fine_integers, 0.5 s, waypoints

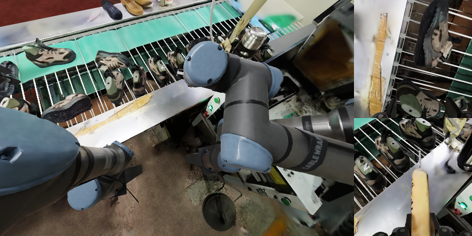R 369 -176 341, 51 -23 -83, -42 -91 0, 26. L 448 497 348, 11 -19 -97, 82 57 -2, 66. Camera 65 -7 757, 30 -16 -94, -19 -98 10
36916,-17633,34073,28211,-6141,8700,2638,44815,49723,34837,13618,26105,-1760,6590

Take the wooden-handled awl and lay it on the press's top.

34841,-36381,31070,22275,-15009,7292,39,46475,67452,28184,7176,28492,-787,6547
